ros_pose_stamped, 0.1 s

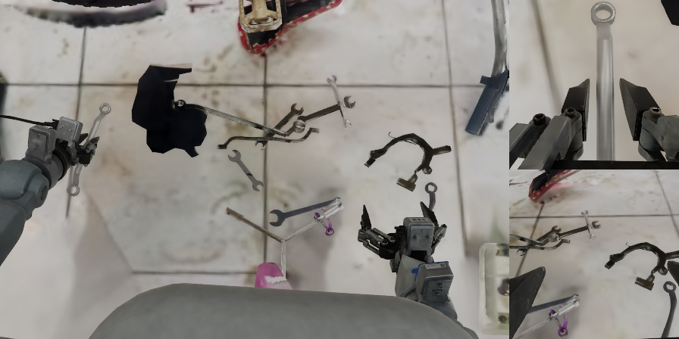R 310 -218 233, 82 9 -57, 12 -99 1, 101. L 462 408 21, 58 -13 -80, -22 -98 0, 26. Camera 103 15 1196, 25 2 -97, 7 -100 0
right_pose: {position: {x: 0.3096, y: -0.2180, z: 0.2334}, orientation: {x: -0.884, y: -0.054, z: -0.464, w: 0.025}}
right_gripper: {position: 0.1014}
left_pose: {position: {x: 0.4623, y: 0.4084, z: 0.0205}, orientation: {x: 0.943, y: -0.106, z: 0.314, w: 0.033}}
left_gripper: {position: 0.0260}

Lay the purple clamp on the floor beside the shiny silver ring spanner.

left_pose: {position: {x: 0.4618, y: 0.4070, z: 0.0298}, orientation: {x: 0.943, y: -0.106, z: 0.314, w: 0.034}}
left_gripper: {position: 0.0265}
